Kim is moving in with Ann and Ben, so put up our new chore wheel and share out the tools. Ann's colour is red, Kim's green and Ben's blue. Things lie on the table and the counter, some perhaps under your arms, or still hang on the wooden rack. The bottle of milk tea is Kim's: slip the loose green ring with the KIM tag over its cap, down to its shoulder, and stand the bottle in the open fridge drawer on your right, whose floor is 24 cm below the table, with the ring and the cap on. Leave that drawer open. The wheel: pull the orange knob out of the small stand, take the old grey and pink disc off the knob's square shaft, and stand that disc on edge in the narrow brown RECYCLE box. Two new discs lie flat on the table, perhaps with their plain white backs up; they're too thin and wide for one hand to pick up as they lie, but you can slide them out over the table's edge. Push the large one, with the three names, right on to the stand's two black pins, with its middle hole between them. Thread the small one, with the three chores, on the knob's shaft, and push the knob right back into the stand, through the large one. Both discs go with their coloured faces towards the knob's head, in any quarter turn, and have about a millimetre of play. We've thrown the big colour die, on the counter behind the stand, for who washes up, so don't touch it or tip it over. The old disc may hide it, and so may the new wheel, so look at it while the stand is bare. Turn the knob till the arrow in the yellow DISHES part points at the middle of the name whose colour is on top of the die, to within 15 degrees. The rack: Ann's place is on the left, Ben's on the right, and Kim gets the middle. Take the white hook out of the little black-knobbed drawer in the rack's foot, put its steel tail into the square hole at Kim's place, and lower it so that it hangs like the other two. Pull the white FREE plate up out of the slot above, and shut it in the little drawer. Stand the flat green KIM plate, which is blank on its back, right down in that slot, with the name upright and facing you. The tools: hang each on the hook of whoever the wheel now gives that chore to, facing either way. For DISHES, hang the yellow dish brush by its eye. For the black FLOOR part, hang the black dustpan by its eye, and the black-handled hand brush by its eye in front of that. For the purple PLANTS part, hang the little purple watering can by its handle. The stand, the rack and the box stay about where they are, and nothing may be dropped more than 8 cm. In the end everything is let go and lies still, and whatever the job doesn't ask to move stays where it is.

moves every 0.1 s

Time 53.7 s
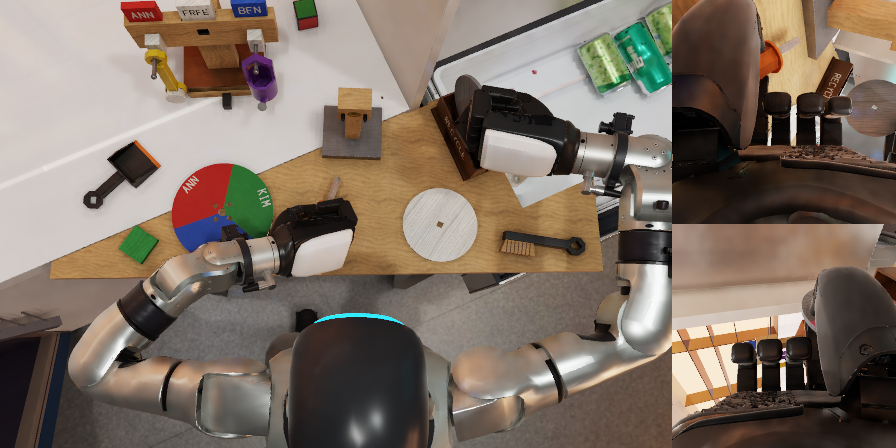C580 R550678329475574562408501461004e582654254 L494714298517581556405498532023e426674241

R505502501505500500500
hold
hold
R500498500
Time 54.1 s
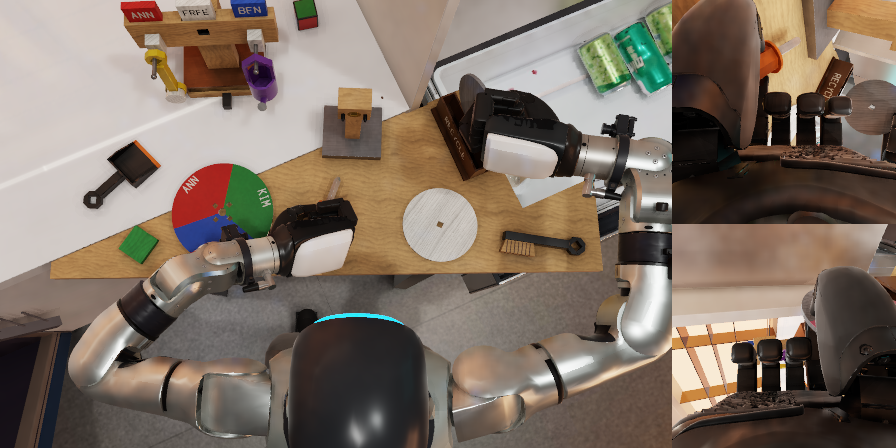C580 R551679329476572565408504461004e582655253 L494714298517581556405498532023e426674241

R500498500500501503500
hold
hold
hold
